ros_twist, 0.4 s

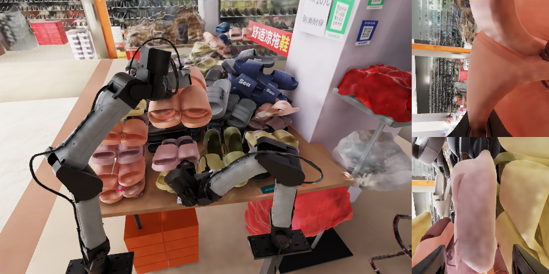R 261 0 112, 98 2 -20, -20 -10 -97, 54. L 346 64 452, 98 -2 -20, -20 -17 -96, 10. Camera -367 6 711, 80 -11 -58, -14 -99 0

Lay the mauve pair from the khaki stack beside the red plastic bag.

right_twist: {linear: {x: 0.028, y: -0.006, z: -0.004}, angular: {x: -0.01, y: 0.04, z: -0.06}}
right_gripper: {position: 0.053}
left_twist: {linear: {x: 0.000, y: 0.001, z: 0.006}, angular: {x: -0.02, y: -0.03, z: 0.00}}
left_gripper: {position: 0.000}
